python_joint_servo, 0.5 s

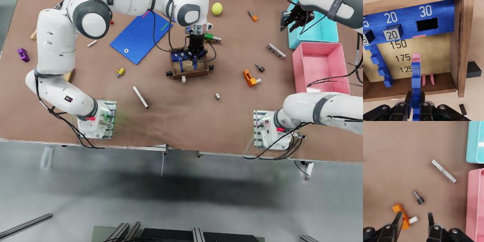R joints 5 -27 3 -143 2 116 8, 398 -465 290, 0 1 -100, 0 -100 -1, 38. L joints -27 45 -33 -86 -2 111 -57, 308 -41 94, -46 -2 -89, 5 -100 -1, 12. Camera -246 9 1035, 22 1 -98, 6 -100 0
right.servo_j([0.080, -0.477, 0.059, -2.492, 0.030, 2.033, 0.131])
right.gripper.move(0.038)
left.servo_j([-0.464, 0.792, -0.578, -1.508, -0.041, 1.943, -0.989])
left.gripper.move(0.012)

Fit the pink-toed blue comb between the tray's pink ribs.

left.servo_j([-0.489, 0.849, -0.557, -1.452, -0.011, 1.966, -0.983])
left.gripper.move(0.000)
